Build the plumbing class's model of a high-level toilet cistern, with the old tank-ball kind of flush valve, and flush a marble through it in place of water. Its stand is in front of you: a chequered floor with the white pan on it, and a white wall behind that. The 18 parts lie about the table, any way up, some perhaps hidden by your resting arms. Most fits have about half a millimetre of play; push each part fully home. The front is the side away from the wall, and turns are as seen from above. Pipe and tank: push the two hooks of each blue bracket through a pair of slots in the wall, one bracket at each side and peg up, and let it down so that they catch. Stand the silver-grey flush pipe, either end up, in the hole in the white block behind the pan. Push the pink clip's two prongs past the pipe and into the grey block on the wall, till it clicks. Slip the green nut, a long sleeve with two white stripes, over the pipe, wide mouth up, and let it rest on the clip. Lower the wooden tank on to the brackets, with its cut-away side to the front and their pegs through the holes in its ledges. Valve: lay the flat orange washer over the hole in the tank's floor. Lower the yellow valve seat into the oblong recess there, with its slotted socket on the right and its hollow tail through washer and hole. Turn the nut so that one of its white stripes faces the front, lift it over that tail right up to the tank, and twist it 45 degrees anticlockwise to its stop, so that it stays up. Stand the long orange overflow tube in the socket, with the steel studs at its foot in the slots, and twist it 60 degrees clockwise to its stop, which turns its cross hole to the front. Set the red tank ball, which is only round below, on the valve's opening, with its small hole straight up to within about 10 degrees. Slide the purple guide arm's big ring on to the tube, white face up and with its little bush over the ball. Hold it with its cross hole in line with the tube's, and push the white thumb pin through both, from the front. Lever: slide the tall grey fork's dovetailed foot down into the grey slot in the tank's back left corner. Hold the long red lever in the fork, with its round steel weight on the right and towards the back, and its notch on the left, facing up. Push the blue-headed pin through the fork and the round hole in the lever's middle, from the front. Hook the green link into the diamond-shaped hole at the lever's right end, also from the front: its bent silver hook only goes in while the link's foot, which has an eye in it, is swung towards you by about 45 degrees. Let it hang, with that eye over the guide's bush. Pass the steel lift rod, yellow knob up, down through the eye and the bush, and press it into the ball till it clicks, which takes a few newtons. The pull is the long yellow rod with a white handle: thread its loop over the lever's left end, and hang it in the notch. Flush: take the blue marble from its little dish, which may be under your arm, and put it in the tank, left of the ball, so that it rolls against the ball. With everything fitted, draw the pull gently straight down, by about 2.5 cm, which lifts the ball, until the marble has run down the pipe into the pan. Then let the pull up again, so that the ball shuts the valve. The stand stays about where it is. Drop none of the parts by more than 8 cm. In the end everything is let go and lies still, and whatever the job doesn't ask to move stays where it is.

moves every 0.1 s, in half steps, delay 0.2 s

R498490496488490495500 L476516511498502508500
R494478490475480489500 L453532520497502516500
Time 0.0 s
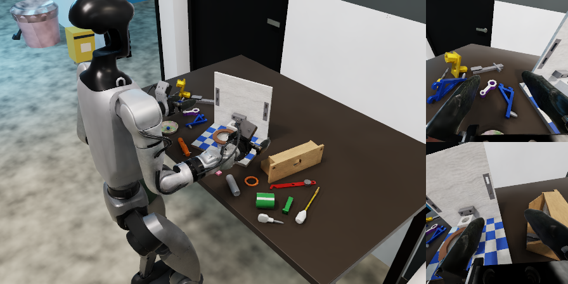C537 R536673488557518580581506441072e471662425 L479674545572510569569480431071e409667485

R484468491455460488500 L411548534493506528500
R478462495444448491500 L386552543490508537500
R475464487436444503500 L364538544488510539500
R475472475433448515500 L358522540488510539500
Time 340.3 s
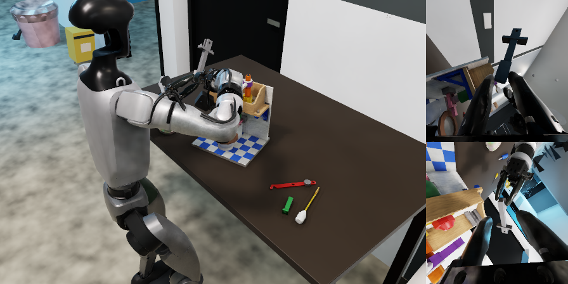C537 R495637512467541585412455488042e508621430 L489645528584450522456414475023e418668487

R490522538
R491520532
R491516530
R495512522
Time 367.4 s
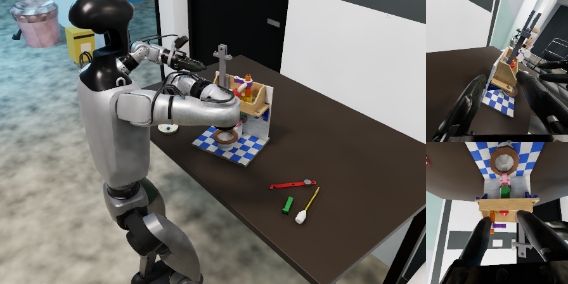C537 R507645492556562555422516560045e508614431 L494640538594518469477464409052e417645531

R608574459506544542500
R620568453505550532500
R617568441503556522500
R617568429499558516500
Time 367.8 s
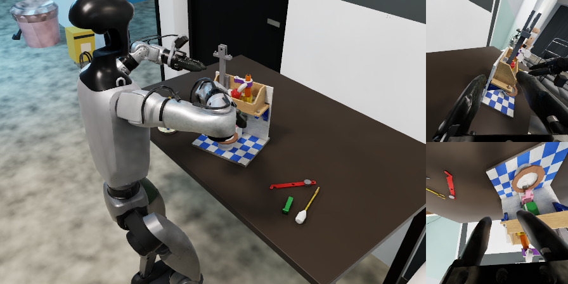C537 R522659482547578541434500575045e506612420 L494640538594518469477464409052e417645531

R606568415495560512500
R598570408490560508500
R578562410488552507500
R564552419488546503500
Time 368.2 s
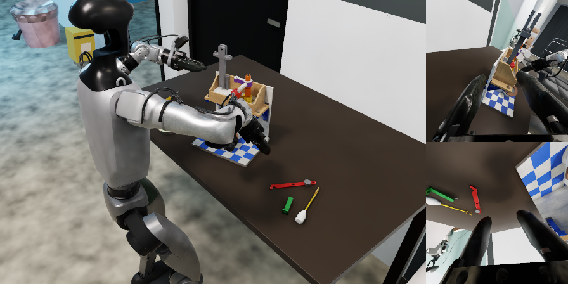C537 R540672468548585522464497593045e505616419 L494640538594518469477464409052e417645531

R548540452492528500500
R537538478498514498500
R526520493500504496500
R520504493500504494500
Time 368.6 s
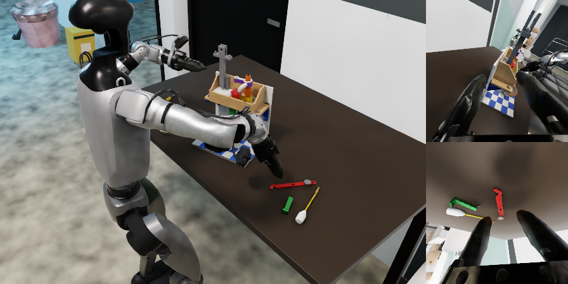C537 R549683457546588505485502599045e506620421 L494640538594518469477464409052e417645531

R512496495500502494500
R508496500
R508494502
R510494500
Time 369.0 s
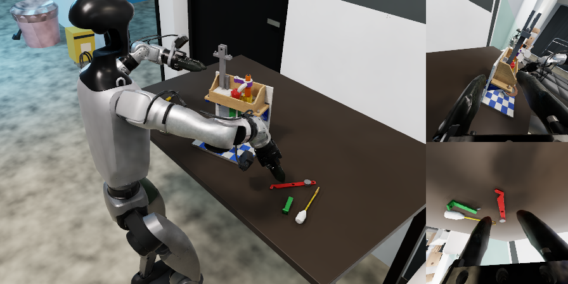C537 R551685456546588505486502599045e506622422 L494640538594518469477464409052e417645531

R508496500
R506496500
R502498502
R500498502
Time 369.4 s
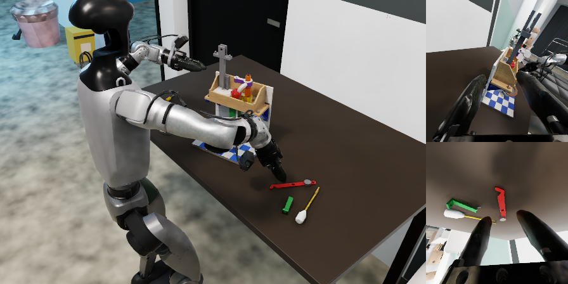C537 R551685456548588504487502599045e506622422 L494640538594518469477464409052e417645531

hold
hold
hold
R508508500500500500493
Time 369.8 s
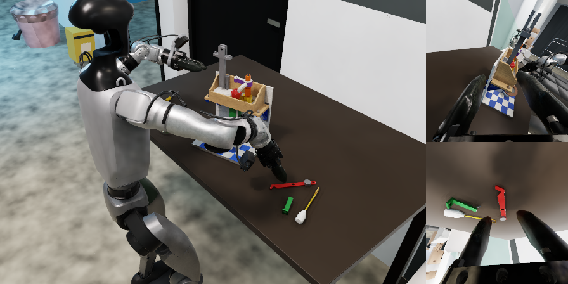C537 R552685456548587504487502599045e506622422 L494640538594518469477464409052e417645531

R512516501500500500493
R516522501
R516524499500498500500
R518530499
R520534497
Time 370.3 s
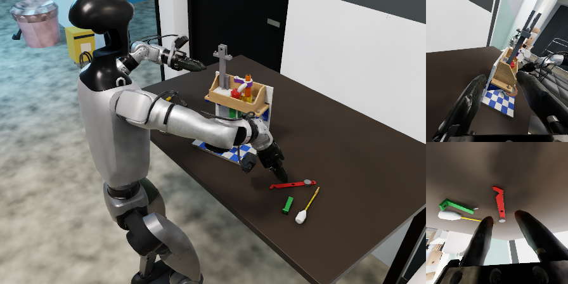C537 R553687457548587505487501599038e506624425 L494640538594518469477464409052e417645531

R520532495
R520528493
R516520493
R512514493
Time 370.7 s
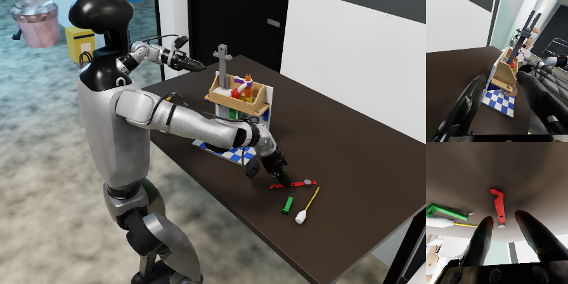C537 R556693458548587506486501599038e507627429 L494640538594518469477464409052e417645531

R506506494
R502504496
hold
hold
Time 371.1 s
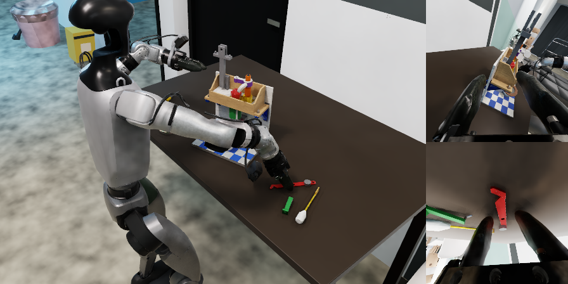C537 R558695457548587506486501599038e506629432 L494640538594518469477464409052e417645531

hold
hold
hold
R500500500500500502462
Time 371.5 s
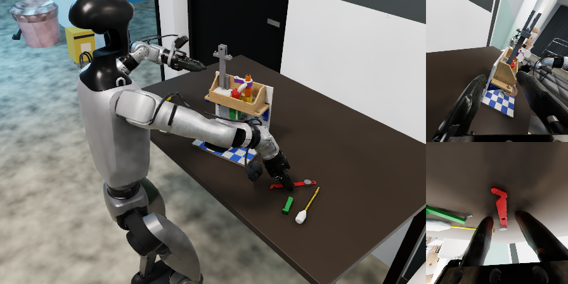C537 R558695457548587506486501599038e506629432 L494640538594518469477464409052e417645531

R500500500500500500462
R500500500500500500477
R498500502500500500488
R500500498500502500488
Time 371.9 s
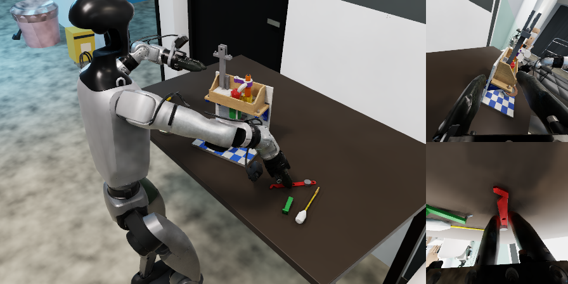C537 R558695457548587506486501599014e506629432 L494640538594518469477464409052e417645531

R500500498500500500488
hold
hold
hold
hold
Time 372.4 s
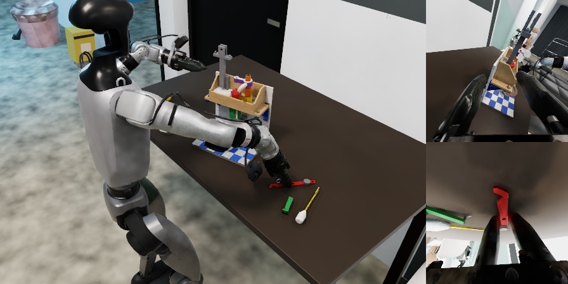C537 R558695457548587506485501599014e506629432 L494640538594518469477464409052e417645531

R500488498 L498484506514500493479
R500476498 L499468514530498489479
R500452502 L499444514553500478489
R501432512 L498430508567502471500
R485430533508496504490 L498428494577506471500
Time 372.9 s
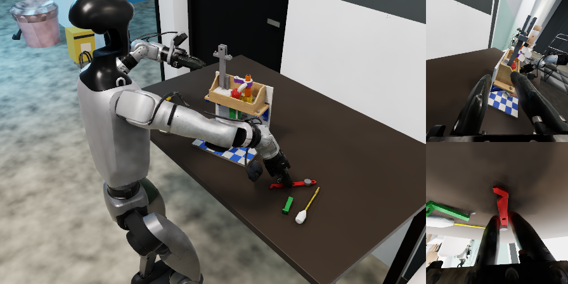C537 R558693456548587505485503599014e507627430 L494637539594517472476475406032e416644531

R470440551512492509490 L497432484579508470500
R451428576521482511490 L499444470579512472500
R444408589527476511490 L500454462579514474500
R436392591532470509490 L502470450579516478500
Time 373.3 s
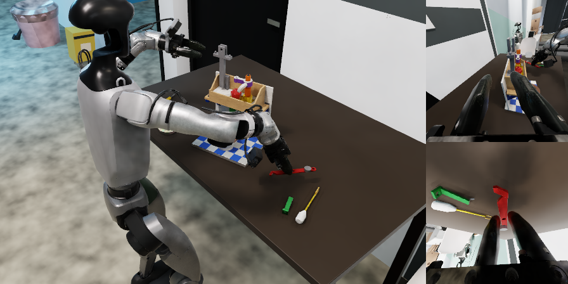C537 R556682460546588509483499599013e507621427 L494625539596512474472523407031e415640533

R432386591532468507490 L501482444579516480500
R428380583534464500490 L503500438581516484500
R425378577534462498490 L505510438581516484500
R419374568536458494490 L507524436581514486500
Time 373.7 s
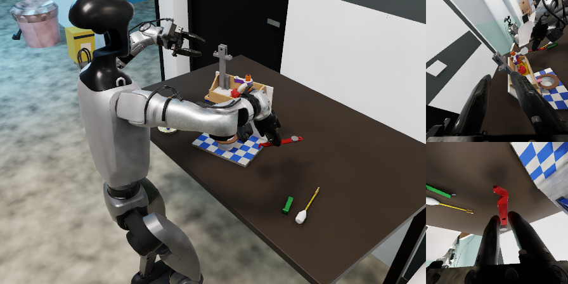C537 R547664473540587529469484594013e507613422 L494619530595513471470566432031e414639533

R415374562536454492490 L509534436581514486500
R404376552538450488490 L507546434581514486500
R396378547537448486490 L505554434581514486500
R383392535537440482490 L501560436579514484500
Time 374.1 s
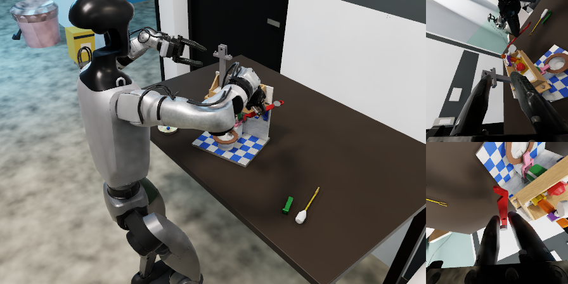C537 R536646482535579550450471581013e504607418 L495622520593519470472591469031e413638534

R371402530537434480490 L497564438575514485500
R385468519525436477490 L494558446563512487500
R399530517515440477490 L492548454554512490500
R435570515501458480490e508532496 L509534468530508495500
